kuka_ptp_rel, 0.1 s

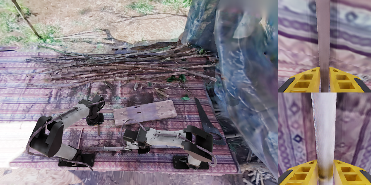R joints 74 100 61 -52 1 -20, 79 -54 24, 0 -3 -100, 100 8 0, 18. L joints -23 89 48 -50 0 -35, 220 238 18, -1 0 -100, 22 -98 -1, 11. Camera -95 -19 957, 51 0 -86, 2 -100 1

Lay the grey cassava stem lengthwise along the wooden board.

R: PTP_REL {A1 -0.02, A2 -0.13, A3 -0.06, A4 -0.02, A5 0.00, A6 -0.01}
R: GRIP(5.7)
L: GRIP(0.0)
